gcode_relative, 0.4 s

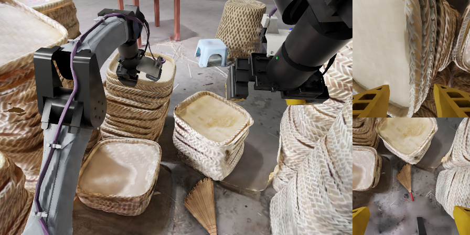R 278 -146 551, 46 2 -89, 3 -100 0, 93. L 570 183 392, 45 8 -89, -89 10 -45, 48. Camera -58 0 786, 74 3 -67, 8 -100 4

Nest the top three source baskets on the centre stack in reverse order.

T2 G91 G1 X-0.5 Y0.7 Z-0.3 A-0.2 B0.1 C0.0 S46.7
